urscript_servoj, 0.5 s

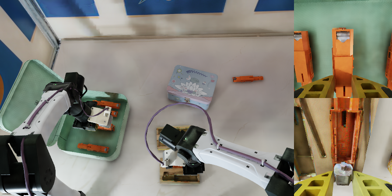R joints 56 103 67 -59 3 -35, 173 -68 32, -2 -10 -99, 100 4 -2, 19. L joints 4 99 69 -61 11 102, 304 293 64, -1 -19 -98, -99 13 -2, 18. Camera 11 7 856, 45 11 -89, 5 -99 -10
servoj([0.9802, 1.8038, 1.1679, -1.0222, 0.0503, -0.6194]) # right
rq_move(203) # right
servoj([0.0634, 1.7326, 1.2038, -1.0563, 0.1906, 1.7836]) # left
rq_move(206) # left

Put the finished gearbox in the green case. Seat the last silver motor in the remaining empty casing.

servoj([0.9788, 1.8038, 1.1679, -1.0222, 0.0503, -0.6194]) # right
rq_move(170) # right
servoj([0.0635, 1.7410, 1.1985, -1.0663, 0.1886, 1.7907]) # left
rq_move(243) # left
